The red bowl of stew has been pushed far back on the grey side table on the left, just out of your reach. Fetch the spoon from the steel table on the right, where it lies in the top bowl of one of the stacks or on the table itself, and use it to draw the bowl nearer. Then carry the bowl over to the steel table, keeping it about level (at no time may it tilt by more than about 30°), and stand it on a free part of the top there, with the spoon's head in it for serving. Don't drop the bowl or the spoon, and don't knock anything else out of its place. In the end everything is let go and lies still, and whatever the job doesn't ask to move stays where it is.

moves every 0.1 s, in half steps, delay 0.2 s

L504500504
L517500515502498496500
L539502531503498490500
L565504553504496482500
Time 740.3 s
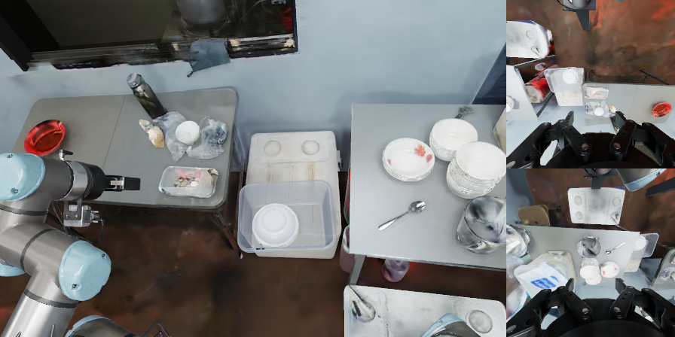C556 R622667331505588548401499511087 L395669355504589546401499511088

L593506575504496474500
L620510592505494465500
L648514608505494459500
L672516618504494453500
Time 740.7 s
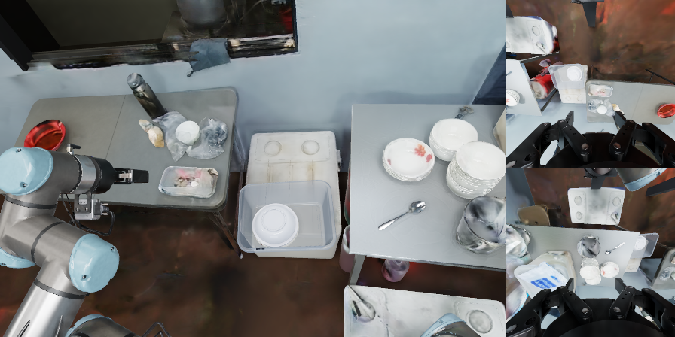C556 R622667331505588548401499511087 L403669362511587548401507509088

L695522624502494448500
L713528625501494442500
L729534621499496438500
L740538612496496434500
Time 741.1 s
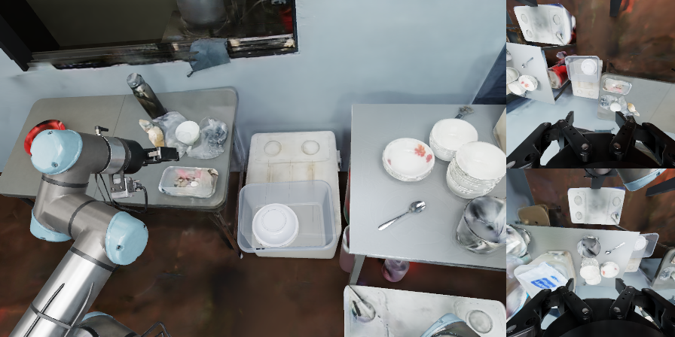C556 R622667331505588548401499511087 L424671376526583550404526507088

L685534581496498450500
L691538570492500449500
L696544558490502449500
L713552550487504443500
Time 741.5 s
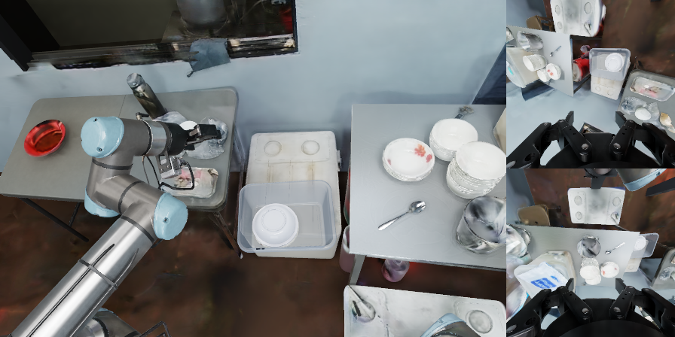C556 R622667331505588548401499511087 L450675389545574549413549505088

L724560541483508439500
L725566525481510437500
L717572508479512440500
L704574491477514442500
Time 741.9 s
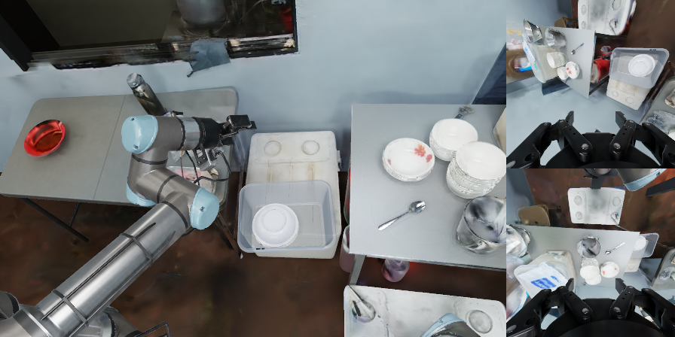C556 R622667331505588548401499511087 L475682395562564545427568503088

L687576474475516446500
L667578462476518452500
L647576454476518456500
L626572447477518462500
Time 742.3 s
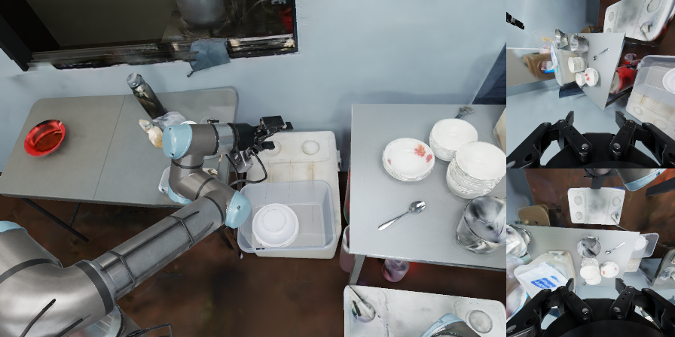C556 R622667331505588548401499511087 L499690394579551535446584500088

L606566447479516468500
L584556451482514473500
L565546456486512479500
L545534466489510485500
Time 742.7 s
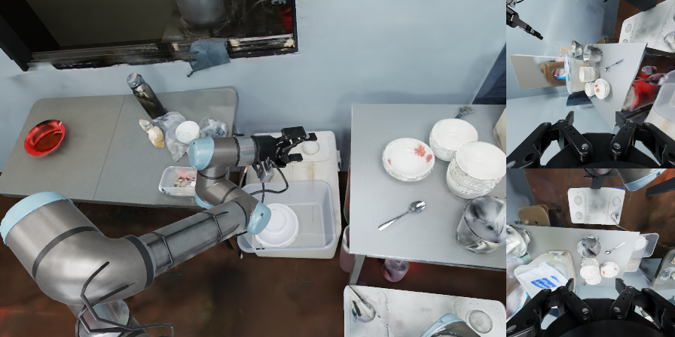C556 R622667331505588548401499511087 L514698388588541525459591495088

L528524478493506491500
L517514487496504494500
L509510493
L506506496
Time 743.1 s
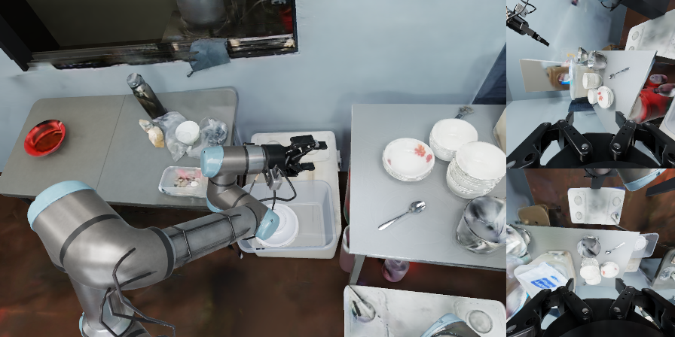C556 R622667331505588548401499511087 L519702385591536520465593493088

L504504498
hold
R500502502500498500500
R501512510498490496500
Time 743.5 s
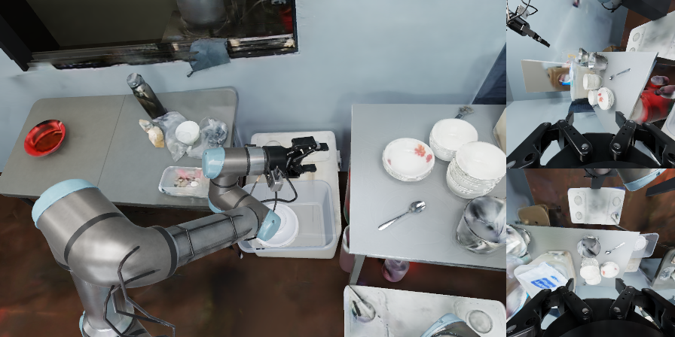C556 R622667331505588548401499511087 L520702384591536520465593492088

R502526522493478493500
R501544538489462489500
R498564552485446483500
R494586569482432479500
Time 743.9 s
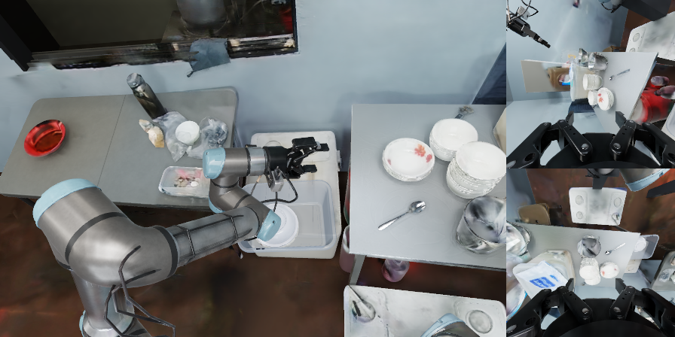C556 R622668332504588547400501508087 L520703384591536520465593492088

R485606582480416476500
R474626593478404474500
R458646600476392472500
R443664605473384470500
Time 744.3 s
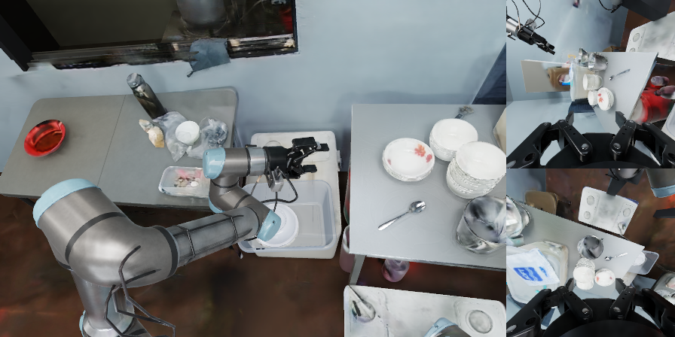C556 R622677340500591541402508481087 L520703384591536520465593492088

R424680605473376468500
R408694600473370468500
R391702591475366470500
R378708578476366472500
